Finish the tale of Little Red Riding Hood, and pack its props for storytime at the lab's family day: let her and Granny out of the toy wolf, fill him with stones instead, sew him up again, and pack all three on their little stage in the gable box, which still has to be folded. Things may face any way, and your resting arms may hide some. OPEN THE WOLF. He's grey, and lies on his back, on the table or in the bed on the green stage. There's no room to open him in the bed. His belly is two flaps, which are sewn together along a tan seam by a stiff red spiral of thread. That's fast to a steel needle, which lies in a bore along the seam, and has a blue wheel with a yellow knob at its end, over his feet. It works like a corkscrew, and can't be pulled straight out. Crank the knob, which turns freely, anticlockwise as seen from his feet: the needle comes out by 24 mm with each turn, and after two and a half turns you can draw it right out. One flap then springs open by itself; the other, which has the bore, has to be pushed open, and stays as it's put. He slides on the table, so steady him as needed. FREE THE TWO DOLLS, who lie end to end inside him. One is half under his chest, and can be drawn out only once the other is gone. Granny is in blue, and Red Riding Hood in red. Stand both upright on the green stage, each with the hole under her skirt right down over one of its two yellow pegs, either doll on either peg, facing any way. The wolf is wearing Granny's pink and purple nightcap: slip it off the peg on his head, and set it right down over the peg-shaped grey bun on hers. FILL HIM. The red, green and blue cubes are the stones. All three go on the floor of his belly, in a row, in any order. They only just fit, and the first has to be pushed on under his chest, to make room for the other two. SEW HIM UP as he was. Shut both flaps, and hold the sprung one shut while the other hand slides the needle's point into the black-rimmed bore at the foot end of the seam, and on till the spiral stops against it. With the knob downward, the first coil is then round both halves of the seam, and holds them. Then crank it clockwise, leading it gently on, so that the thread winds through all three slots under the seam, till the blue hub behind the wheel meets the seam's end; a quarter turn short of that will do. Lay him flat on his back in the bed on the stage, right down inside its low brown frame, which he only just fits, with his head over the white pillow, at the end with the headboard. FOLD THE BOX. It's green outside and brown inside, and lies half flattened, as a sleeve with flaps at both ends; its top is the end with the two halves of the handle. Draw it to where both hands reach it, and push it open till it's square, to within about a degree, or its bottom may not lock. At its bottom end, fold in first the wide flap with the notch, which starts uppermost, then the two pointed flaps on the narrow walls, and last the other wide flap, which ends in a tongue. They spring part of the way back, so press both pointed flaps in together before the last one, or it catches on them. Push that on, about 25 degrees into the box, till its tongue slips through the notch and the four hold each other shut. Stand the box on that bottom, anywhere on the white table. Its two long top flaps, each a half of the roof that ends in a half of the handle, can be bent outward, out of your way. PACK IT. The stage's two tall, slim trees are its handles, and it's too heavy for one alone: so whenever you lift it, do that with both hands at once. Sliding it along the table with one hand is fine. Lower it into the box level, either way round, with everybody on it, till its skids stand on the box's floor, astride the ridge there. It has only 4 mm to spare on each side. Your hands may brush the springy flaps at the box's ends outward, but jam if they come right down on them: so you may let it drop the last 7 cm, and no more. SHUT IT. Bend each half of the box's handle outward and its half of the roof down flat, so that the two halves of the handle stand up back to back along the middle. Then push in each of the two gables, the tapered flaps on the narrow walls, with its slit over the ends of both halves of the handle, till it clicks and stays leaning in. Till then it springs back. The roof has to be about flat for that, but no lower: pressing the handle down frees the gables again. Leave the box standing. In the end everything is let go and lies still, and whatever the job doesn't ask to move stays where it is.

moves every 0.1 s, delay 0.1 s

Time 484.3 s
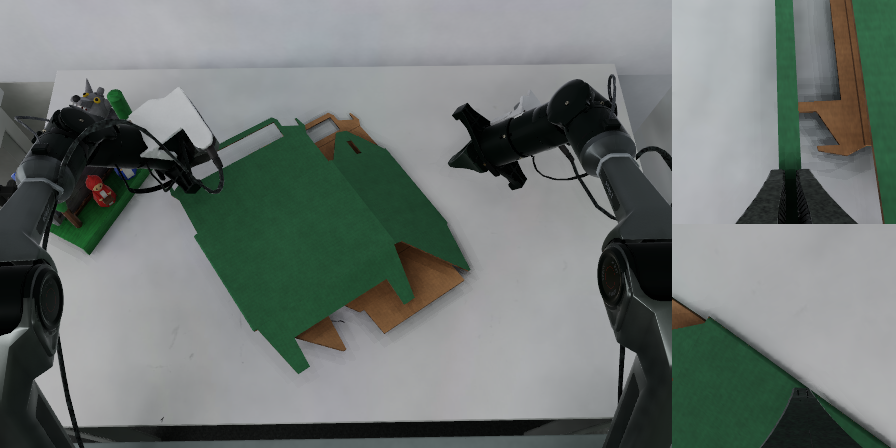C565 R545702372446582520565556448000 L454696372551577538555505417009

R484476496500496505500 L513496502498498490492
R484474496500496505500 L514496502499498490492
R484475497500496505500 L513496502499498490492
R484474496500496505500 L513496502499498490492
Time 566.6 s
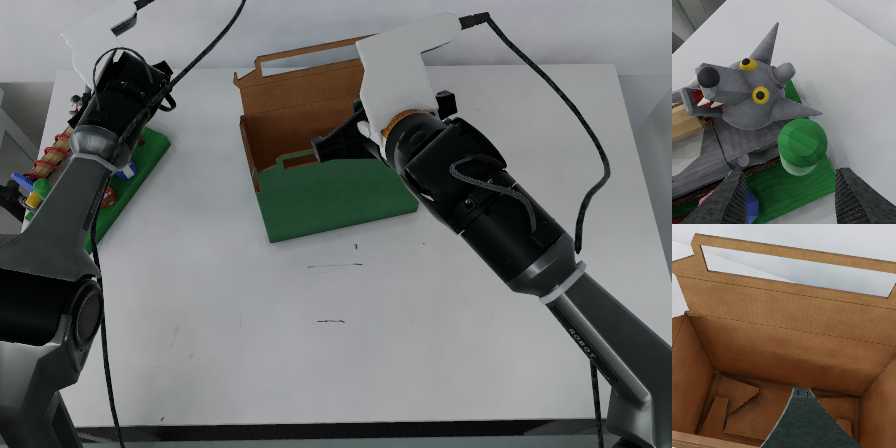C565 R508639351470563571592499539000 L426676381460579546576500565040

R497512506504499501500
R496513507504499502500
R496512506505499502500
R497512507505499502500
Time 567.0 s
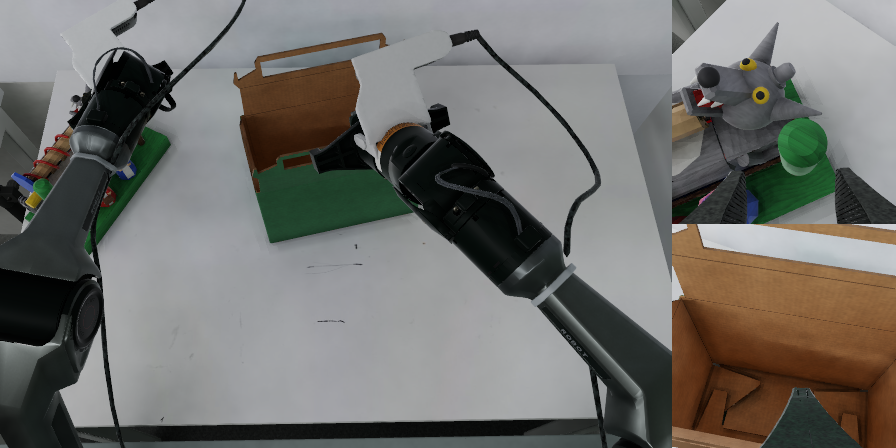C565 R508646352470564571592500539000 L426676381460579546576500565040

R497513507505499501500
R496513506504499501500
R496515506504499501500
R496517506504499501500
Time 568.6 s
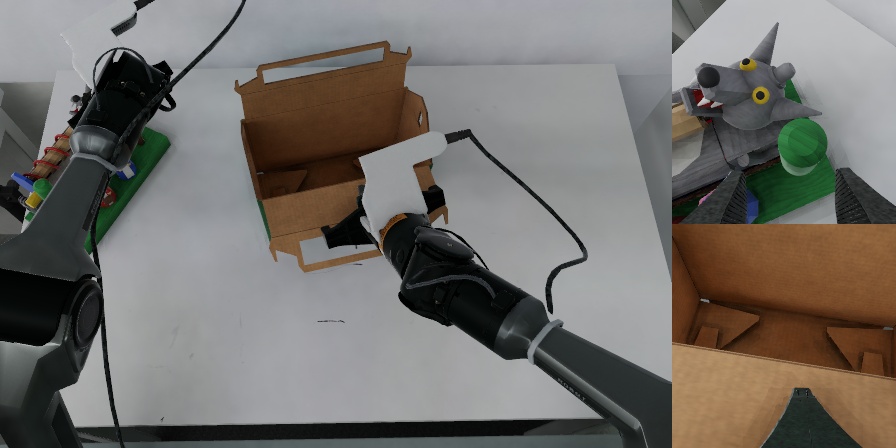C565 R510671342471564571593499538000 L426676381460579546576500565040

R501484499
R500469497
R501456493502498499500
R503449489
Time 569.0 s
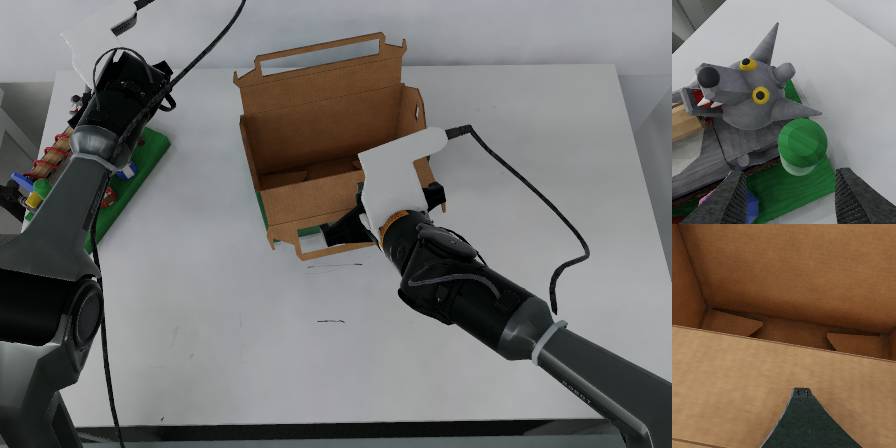C565 R510666341471564571592499538000 L426676381460579546576500565040

R514457484
R524467481
R533485484
R539501490500500498500
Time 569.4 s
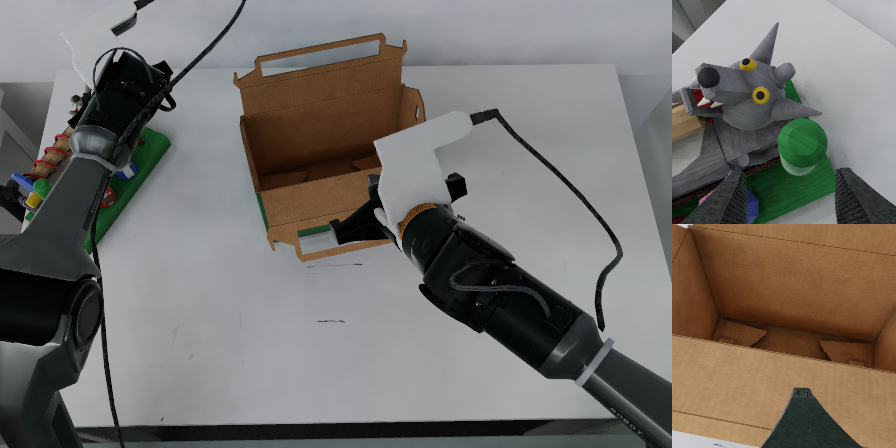C565 R514653336469563571592500539000 L426676381460579546576500565040

R542513494
R541514496499499499500
R539512496
R538511497501498500500
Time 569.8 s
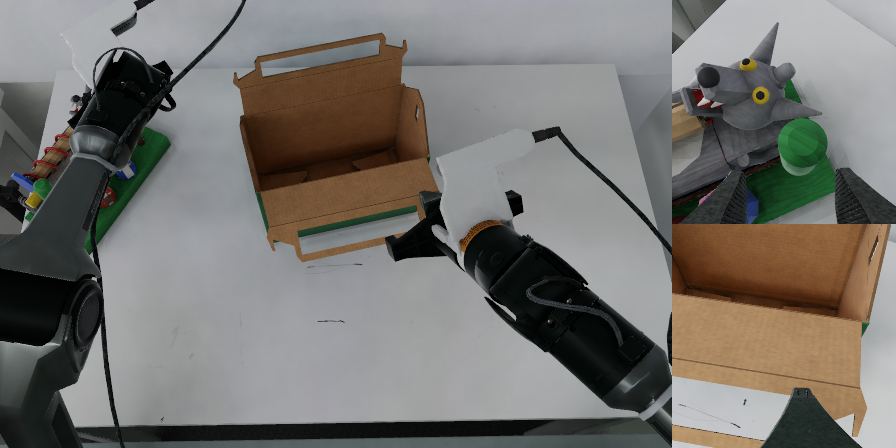C565 R529656332471566570593500538000 L426676381460579546576500565040

R523507500
R523506500501499501500
R528507500
R535510498501500501500
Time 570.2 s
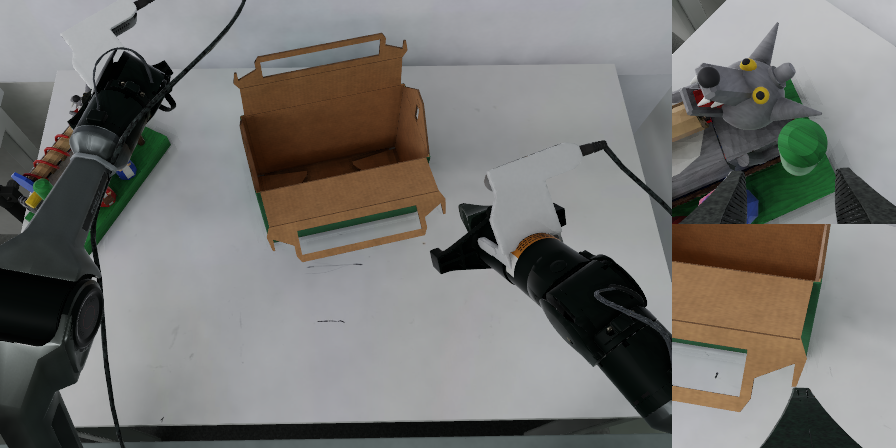C565 R540659329471567569593501538000 L426676381460579546576500565040

R524508500
R525508501
R530508501501500501500
R535510500
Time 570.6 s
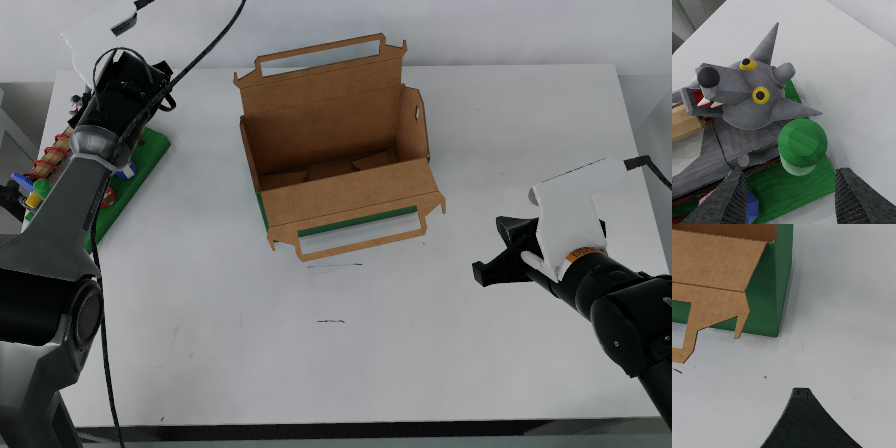C565 R551662326471567568593501538000 L426676381460579546576500565040

R527509500500500501500
R523510499
R520510499498501501500
R519510499
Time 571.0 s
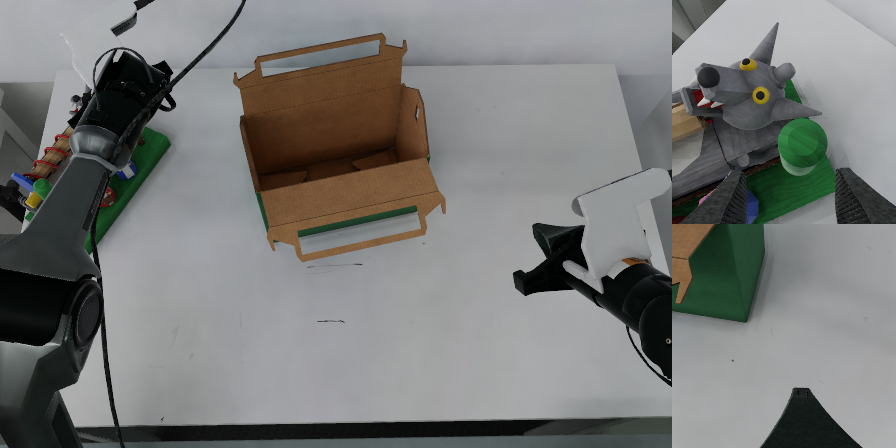C565 R561663325472566569592500538000 L426676381460579546576500565040

R515510500
R512509500498500502500
R508508501498500503500
R506508501497500503500
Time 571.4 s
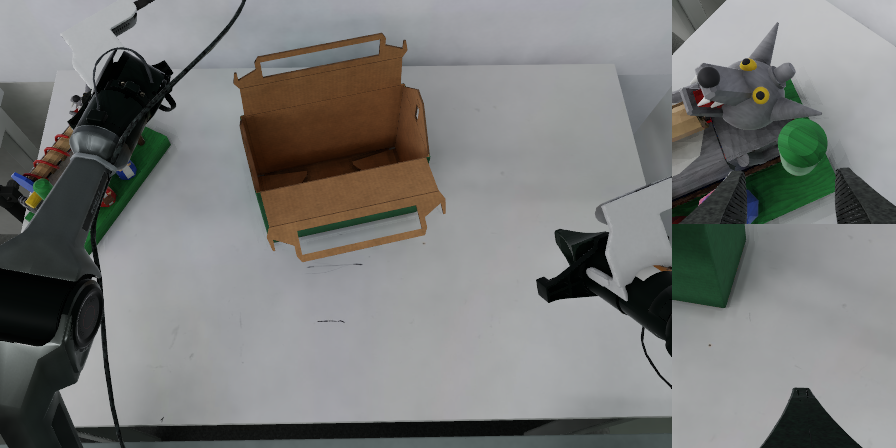C565 R567665324473567570592497538000 L426676381460579546576500565040

R505508501497501504500
R504508501497501504500
R504508501497501504500
R502507501497500505500
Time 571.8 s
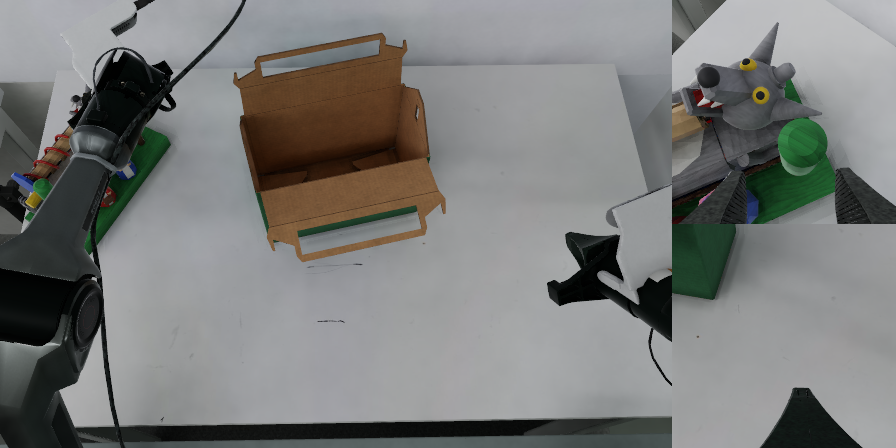C565 R570665323475567569593496538000 L426676381460579546576500565040

R499506502498500505500
R497506502498500505500
R496506503498500506500
R496506503497501506500
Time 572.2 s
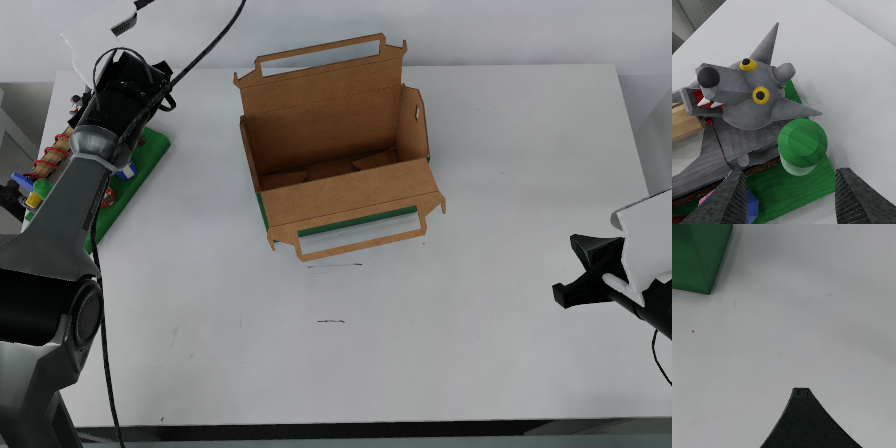C565 R571666323475567569592495538000 L426676381460579546576500565040

R496506503497501506500
R496506503497501506500
R496506503497501506500
R496506503497501505500
R496506503497501505500
R496506503497501506500
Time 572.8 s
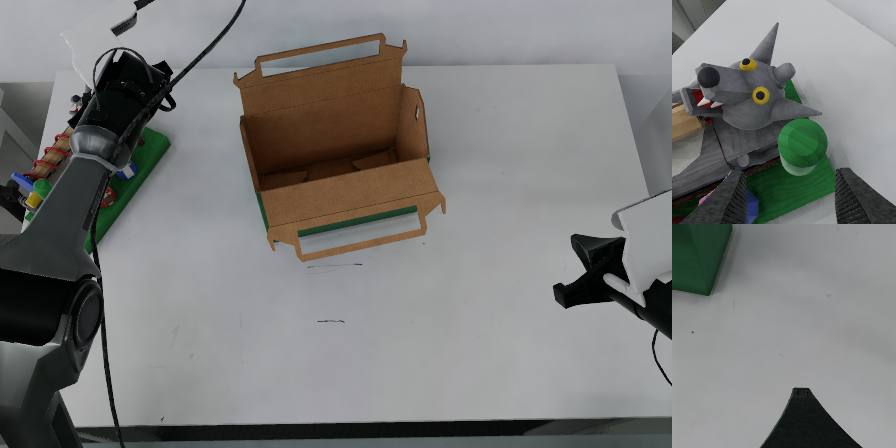C565 R572666323475567570592495538000 L426676381460579546576500565040

R496506503497500505500
R496506503497500505500
R496506503497500505500
R496506503497501505500
R496506503497501506500
R496506503497500505500
R496506503497500505500
R496506503497501505500
R496506503497501505500
R496506503497501505500
R496505503497500505500
R496506503497500505500
R496506503498500505500
R496505504498501505500
R496505504497501505500
R496505504497501506500
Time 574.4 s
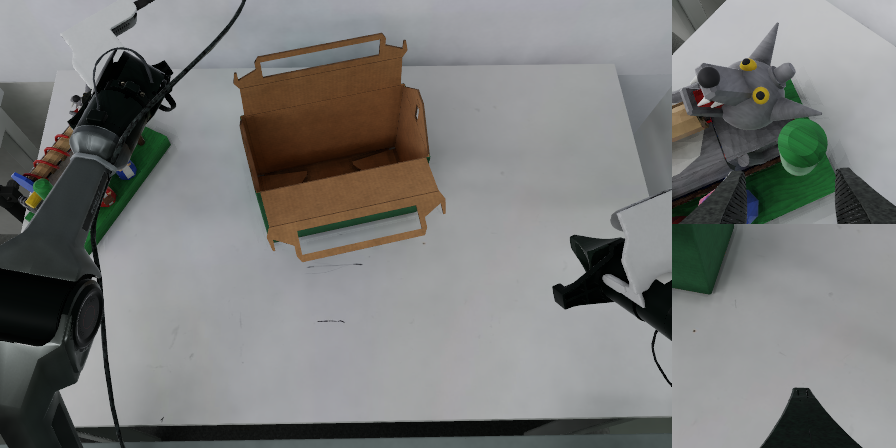C565 R571666323474567569592496538000 L426676381460579546576500565040

R497505504498501505500
R497505504498501505500 L499507505501501500500
R497505504498501505500 L498513509
R497505504498501505500 L497518512501501499500
R497505504498501505500 L495522512
R497505504498501505500 L494520509500500498500
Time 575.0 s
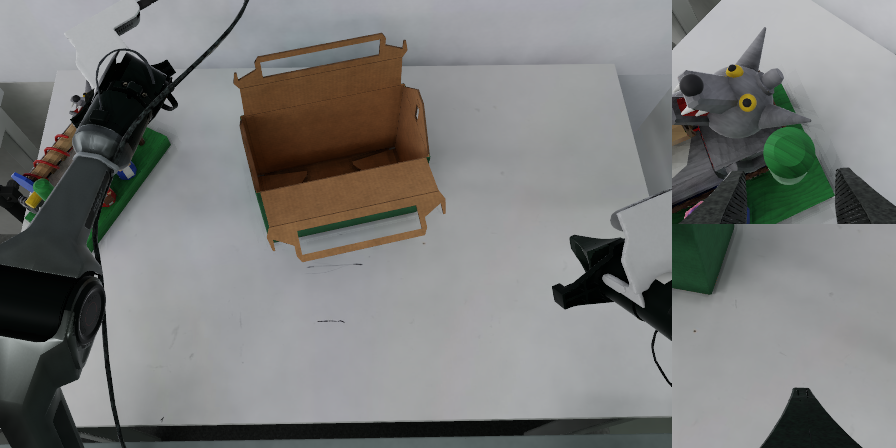C565 R571666323474567569592496538000 L426678384460578548577500564040

R498505503498501505500 L494517508
R498504503498501503500 L494514506
R499502502 L495514505
R499502501 L495514505
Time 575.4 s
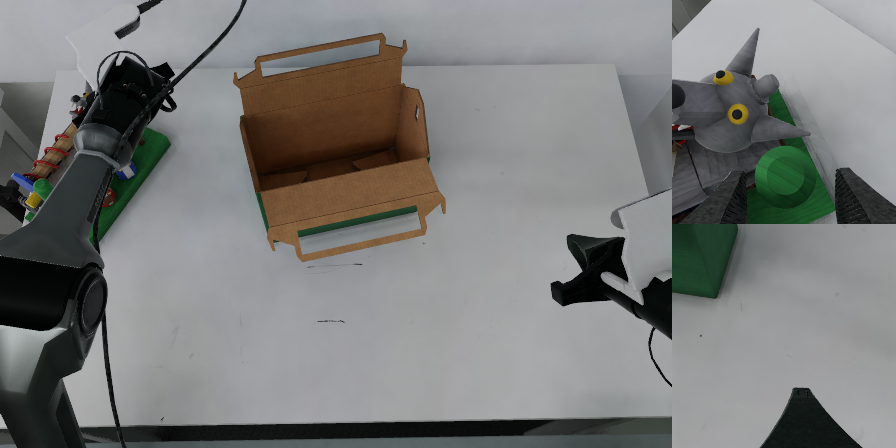C565 R571667323473567569593500537000 L424682386461578548577499564040

R500502501 L495514505
L494514505
L495511504
L496508503
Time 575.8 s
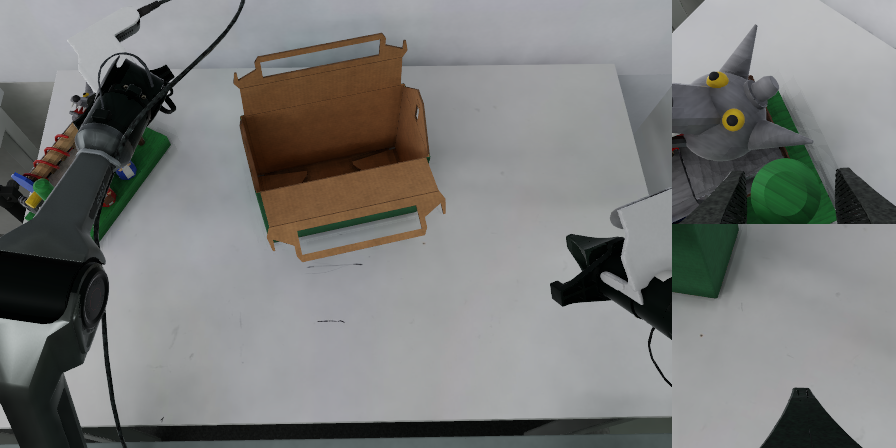C565 R571667323472567569593500538000 L423684387461579548577499564040

L497506502
L497505502
L497505502
L498505502
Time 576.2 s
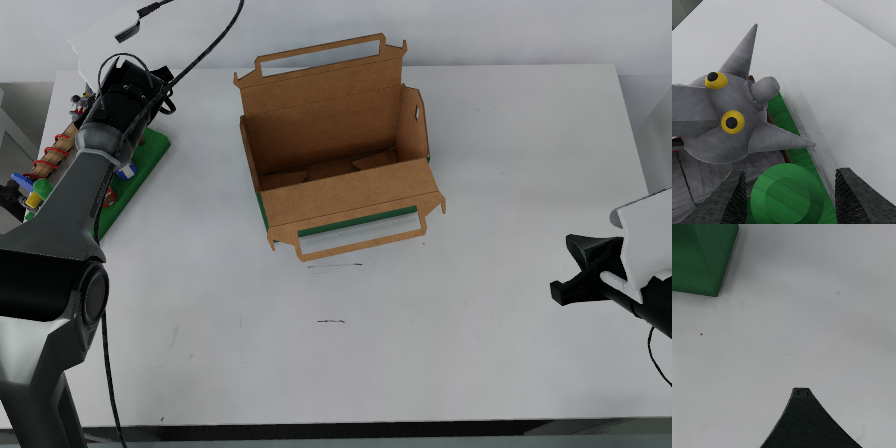C565 R571667323472568568593500538000 L423685387461579548577499564040

L498504501
L498504501
L498504501
L498504502
L498504502
L498504501
L498504501
L498503501
L498503501
L498503500
L498503500
L498503501
L498504501
L498503500
L498503500
L498503500
L498503501
L498503500
L499503500
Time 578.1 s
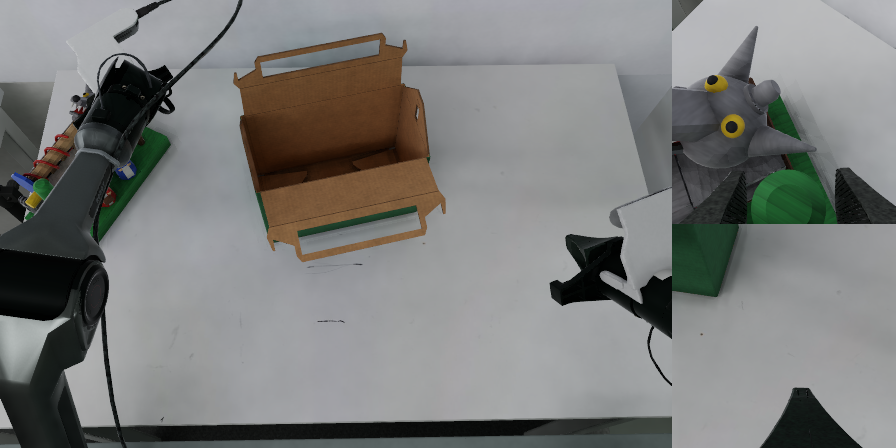C565 R571667323472568568593500537000 L423685388461579548577498564040

L499503500
L499503500
L500503500499500500493
L500503500499500500493
L500503500500500500486
L500502500500500500486
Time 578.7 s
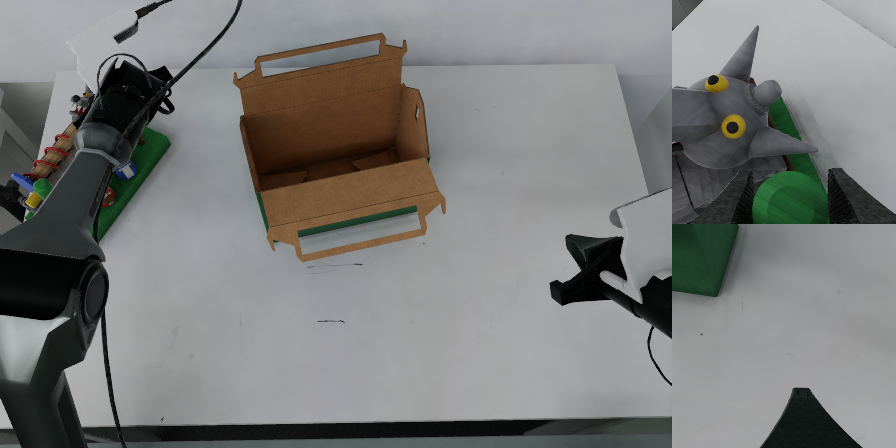C565 R571667323472568568593500537000 L423686388461579548577499564031

L500502500500500500486
L500502500500500500487
L500502501500500499487
L500502501500500499493
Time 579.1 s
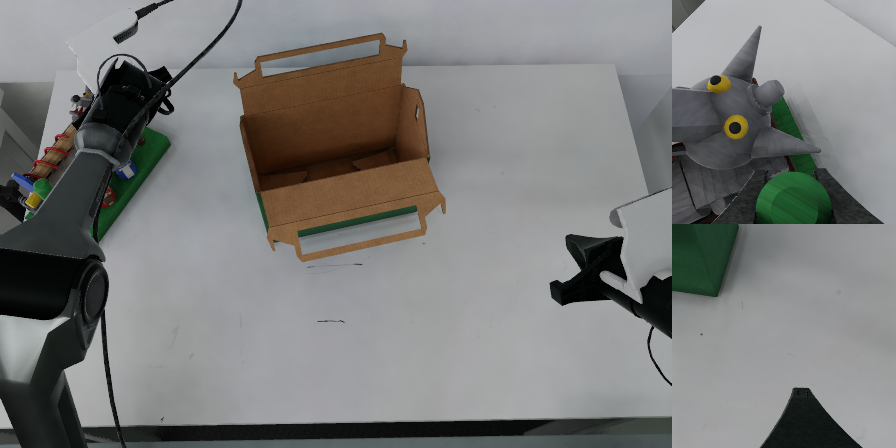C565 R571667323472568568593500537000 L422686387461579548577499564022

L500502500500500500493
L501502501500500500493
L501502501
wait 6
L505504488499502500490
L509506476499504500490
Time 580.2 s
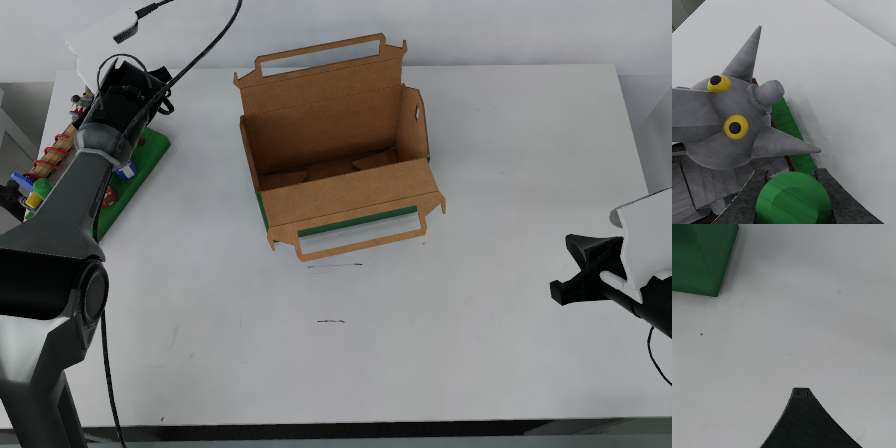C565 R571667323472568568593500537000 L422686387461579548577499564022

L512509464498506500490
L513511456497505499490
L513512453496503499490
L514514451494503499490
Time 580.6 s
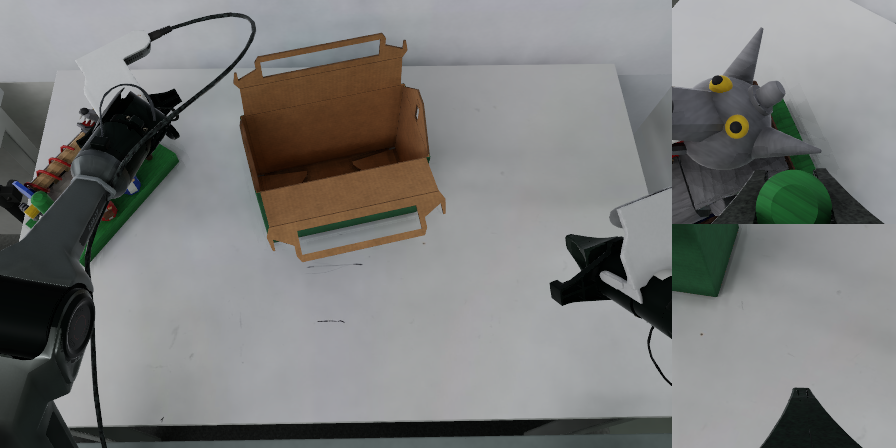C565 R571667323472568568593500537000 L427686379466577553583499555022

L514515451494502499490
L515516450494502499490
L516517451493502499490
L516518451493503500490
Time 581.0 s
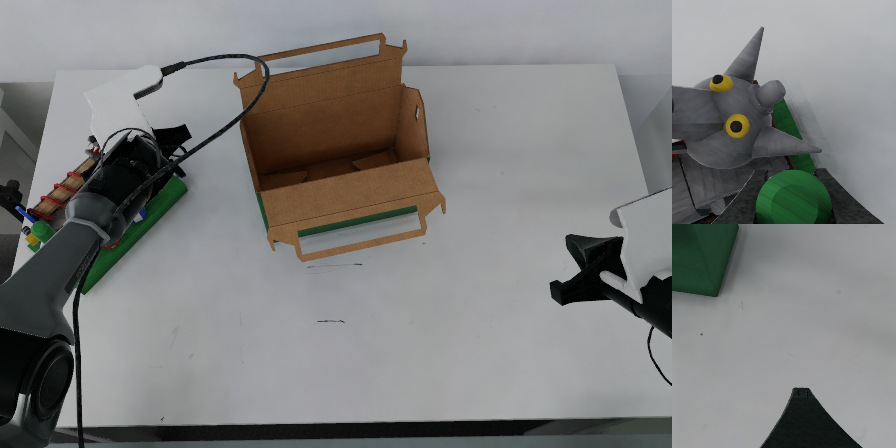C565 R571667323472568568593500537000 L432686366470577556587499549022

L517518451493503500490
L518519451492503500490
L518520452492503501490
L518520452492504502490
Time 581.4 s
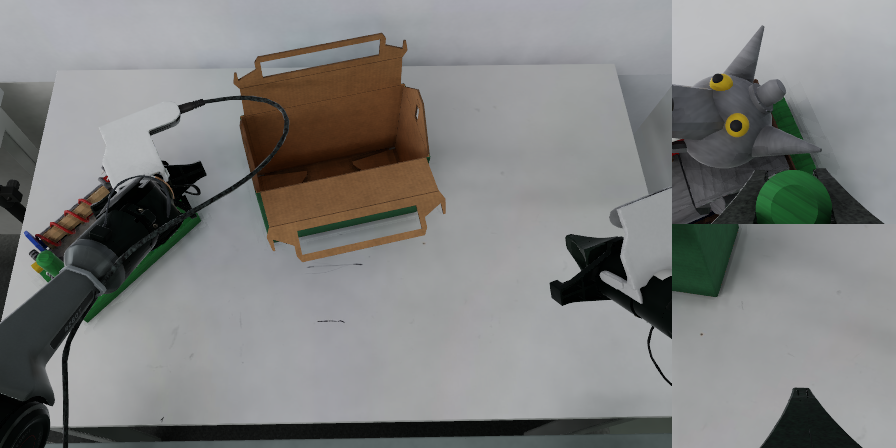C565 R571667323472568568593500537000 L439686354474578558591499542022

L519520453492504502490
L500500500500500500490
L500500500500500500490
L495502505
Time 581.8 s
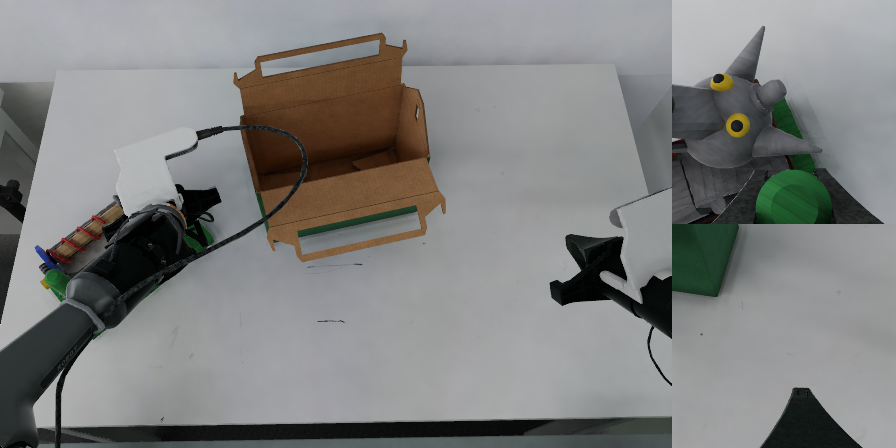C565 R571667323472568568593500537000 L443686348477578559593498538022

L498503502
L499503502
L500506492497499501490
L501510483495499501490
L508510473495501501490
L514509465495503501490
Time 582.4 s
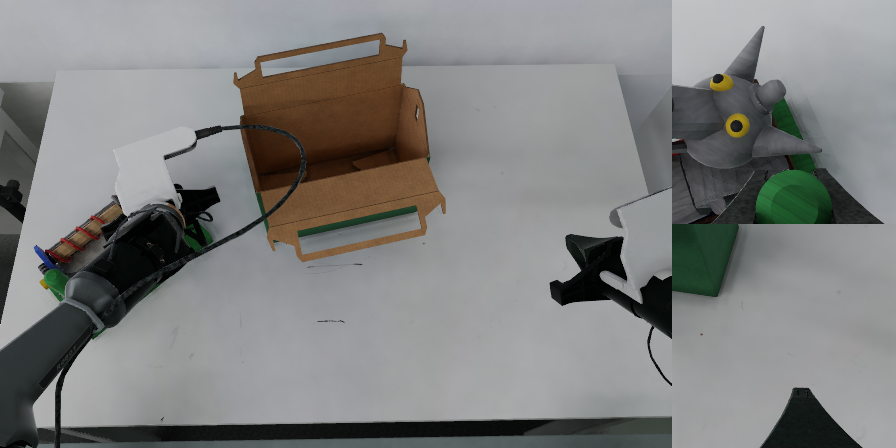C565 R571667323472568568593500537000 L444686346478578559593499536022

L519510461495504501490
L521511461495504502490
L521510463496504502490
L522510464496504503490
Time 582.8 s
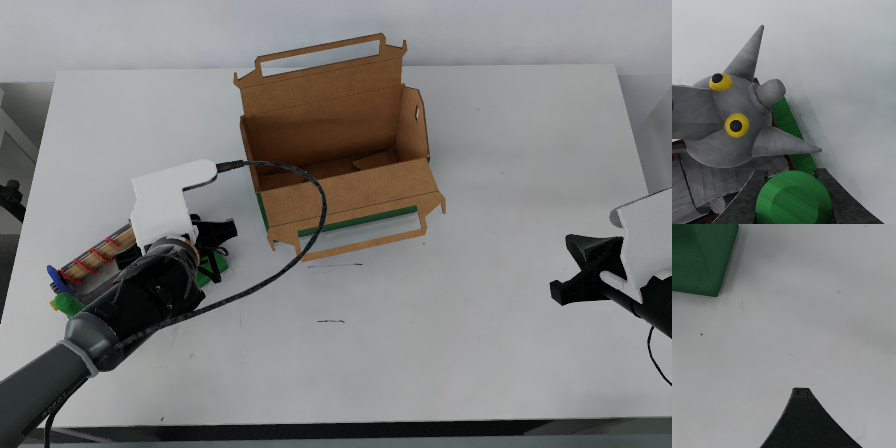C565 R571667323472568568593500537000 L452686336483578560596499529022

L522510465496504504490
L523510466496504504490
L524509467496505504490
L524509469496505505490
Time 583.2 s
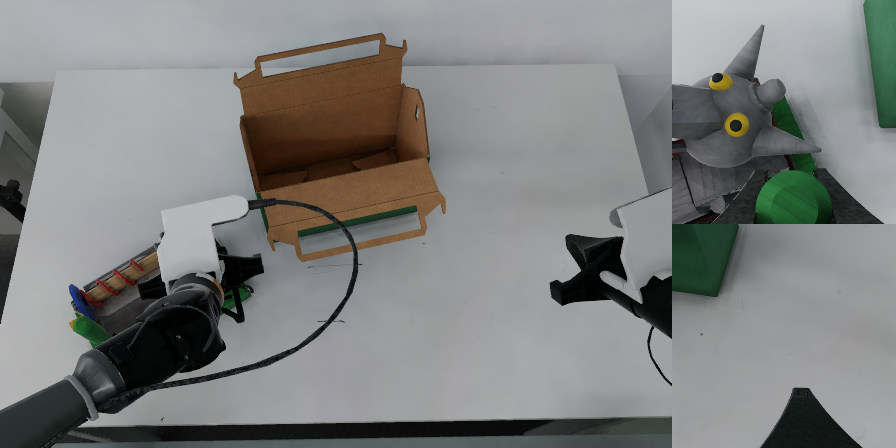C565 R571667323472568568593500537000 L461686325488578561598499521022

L525508471497506505490
L526508472498506505490
L528507475498506505490
L529507477499505505490
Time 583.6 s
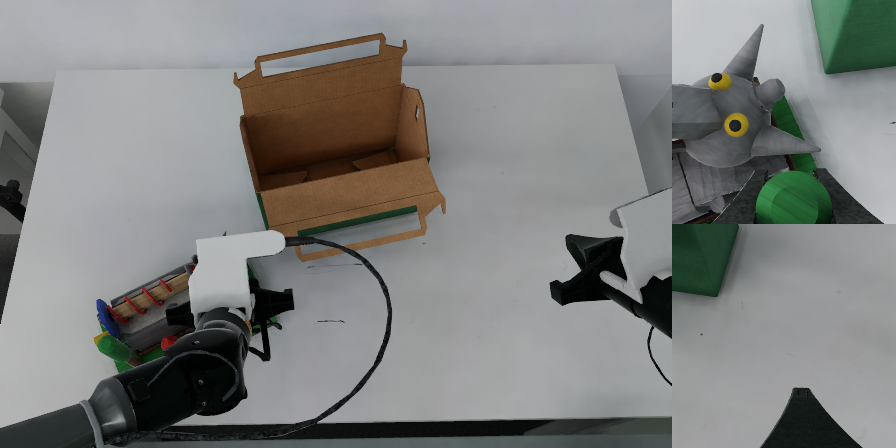C565 R571667323472568568593500537000 L472686316494578562599499511022

L532506479499505505490
L534505480499506505490
L535504482499507505490
L536504483500508505490
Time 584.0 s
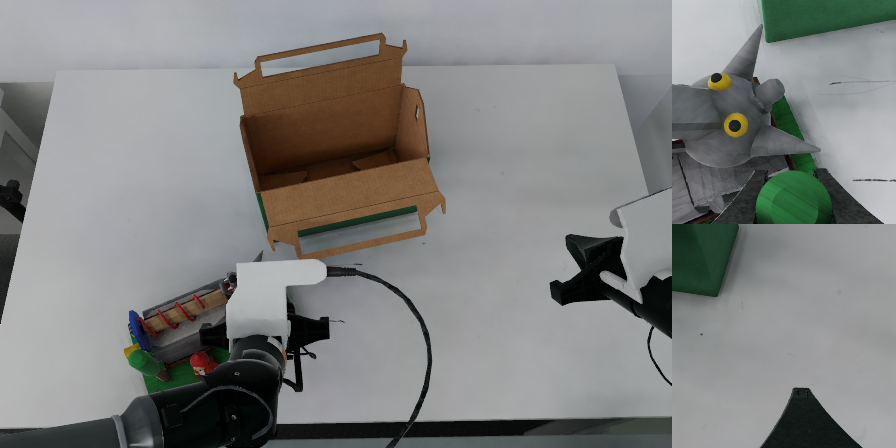C565 R571667323472568568593500537000 L483686309499579562600499503022

L536503485500507504490
L537502486501507504490
L539502487501507504490
L541501488500508503490
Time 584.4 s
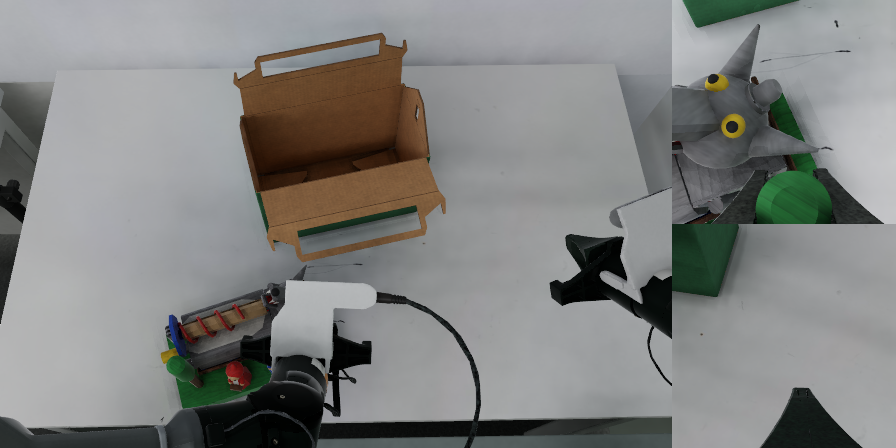C565 R571667323472568568593500537000 L496686304505579561600499493022

L527501492500505503490
L528501493500506502490
L533500493501507502490
L527500494501506502490
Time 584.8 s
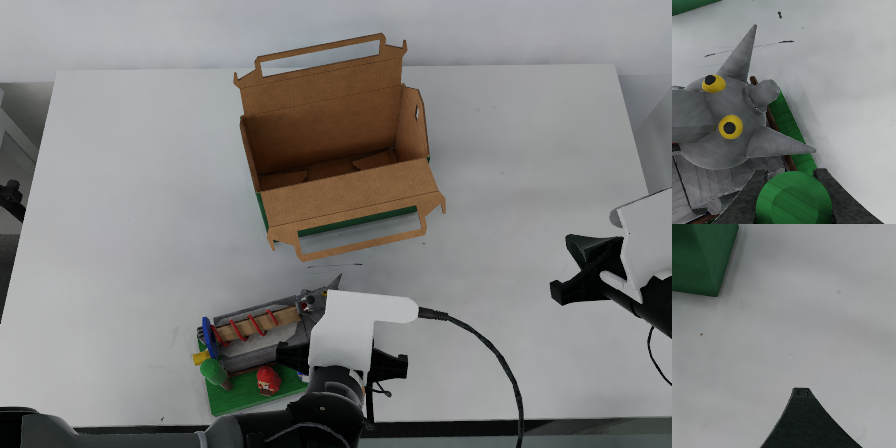C565 R571667323472568568593500537000 L506686301509579561599499488022

L529501493501506502490
L527501495500506501490
L528500495500506501490
L521500495500505501490
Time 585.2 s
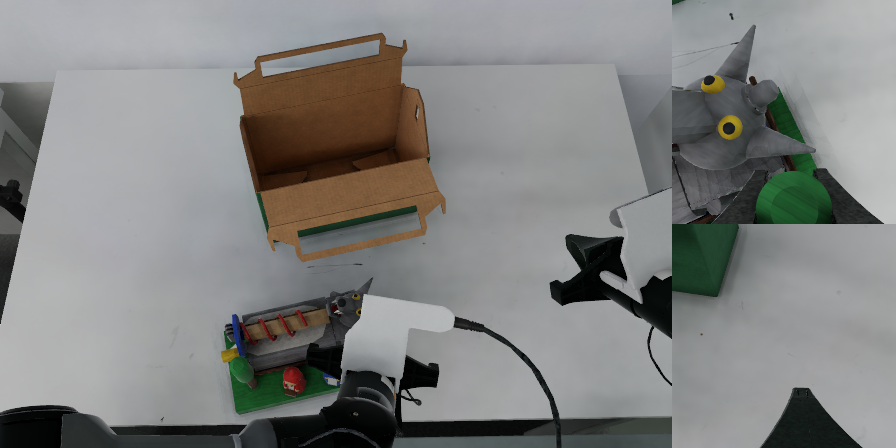C565 R571667323472568568593500537000 L515686300512579560598499482022

L520501495500505501490
L518501496501504501490
L518501496500504501490
L516501495500504501490
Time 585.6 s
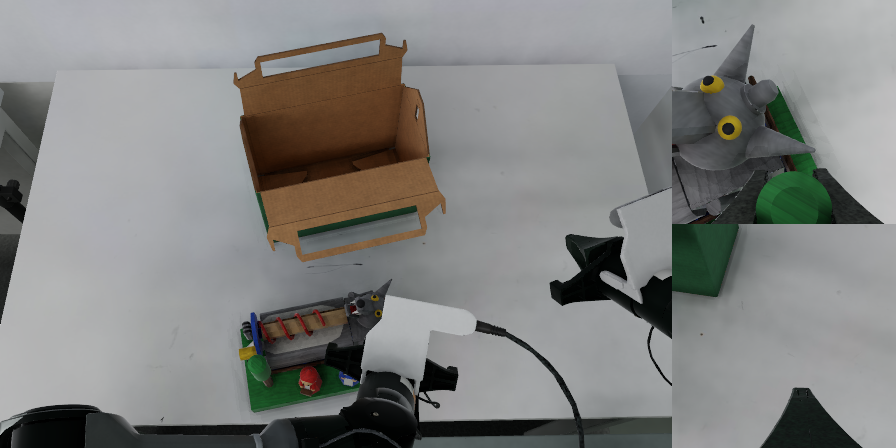C565 R571667323472568568593500537000 L520686299514579559598499479022

L515501495500504501490
L514501495500504500490
L514501495500504500490
L514501495500504500490
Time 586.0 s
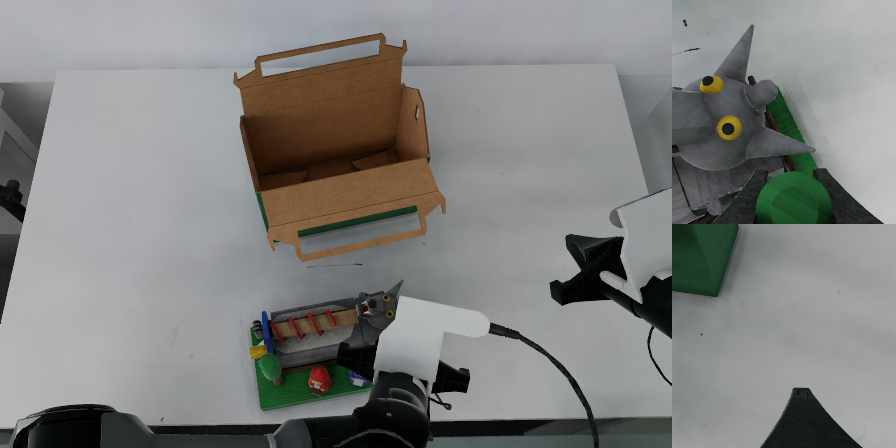C565 R571667323472568568593500537000 L523686299514579559597499478022

L513501495500504500490
L510501496500504500490
L508502496500503500490
L508502496500503500490
